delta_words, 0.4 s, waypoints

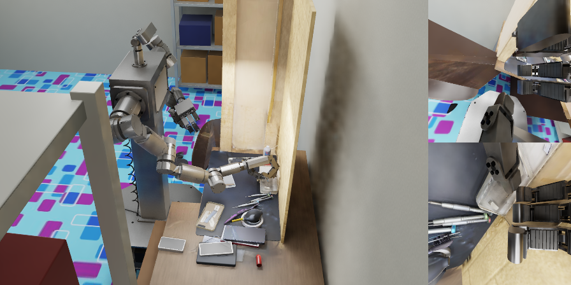R 262 1243 1507, 39 89 -25, -89 43 13, 0, tips -61 -84 119, -58 -90 114, -31 -92 92, -6 -90 64. L -126 1180 1849, 22 98 -4, 64 -17 -75, 21, tips -57 92 118, -57 116 114, -34 142 123, -11 105 31. Camera 1291, 0 56 83, 100 0 0

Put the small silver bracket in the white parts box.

R right 2 down 3 near 1 tipaway 0t500500501m500500499r500500500 L right 0 open 1t500501499i500500500m500499500r500500500
